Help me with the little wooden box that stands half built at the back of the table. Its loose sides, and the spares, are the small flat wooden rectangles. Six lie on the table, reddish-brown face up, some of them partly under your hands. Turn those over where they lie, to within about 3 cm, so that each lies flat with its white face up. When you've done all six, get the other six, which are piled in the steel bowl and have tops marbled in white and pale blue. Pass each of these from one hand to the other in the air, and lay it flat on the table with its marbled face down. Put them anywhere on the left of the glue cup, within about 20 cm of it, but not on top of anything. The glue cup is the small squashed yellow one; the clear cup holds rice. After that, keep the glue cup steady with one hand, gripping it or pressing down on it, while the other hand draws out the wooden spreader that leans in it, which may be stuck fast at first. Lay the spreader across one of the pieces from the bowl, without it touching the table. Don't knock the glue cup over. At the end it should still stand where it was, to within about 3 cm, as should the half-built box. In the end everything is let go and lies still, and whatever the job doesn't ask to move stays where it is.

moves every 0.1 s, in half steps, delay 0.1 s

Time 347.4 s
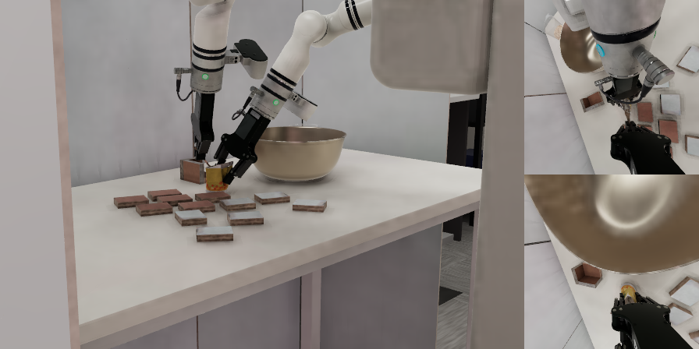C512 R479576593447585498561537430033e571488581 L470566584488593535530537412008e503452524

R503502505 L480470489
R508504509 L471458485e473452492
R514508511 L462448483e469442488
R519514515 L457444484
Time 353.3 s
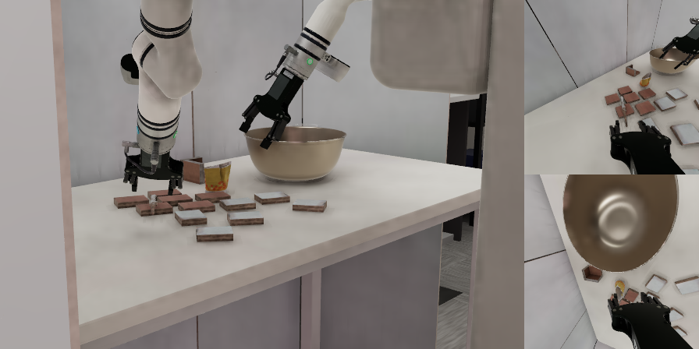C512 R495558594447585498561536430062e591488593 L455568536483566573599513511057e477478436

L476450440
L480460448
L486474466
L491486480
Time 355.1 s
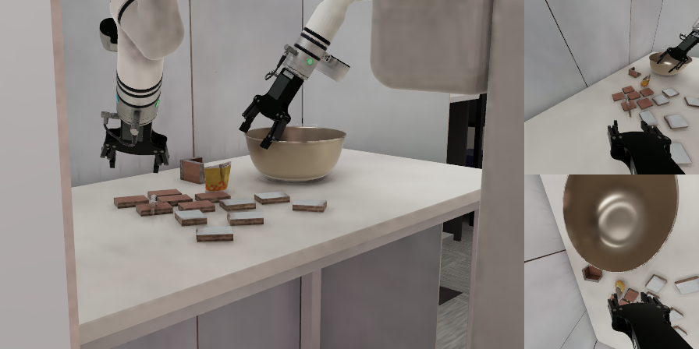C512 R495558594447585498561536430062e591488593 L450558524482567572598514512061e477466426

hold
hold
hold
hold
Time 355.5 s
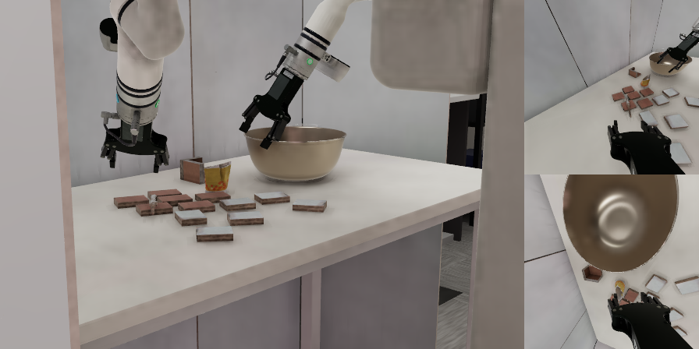C512 R495558594447585498561536430062e591488593 L450558524482567572598514512061e477466426

done
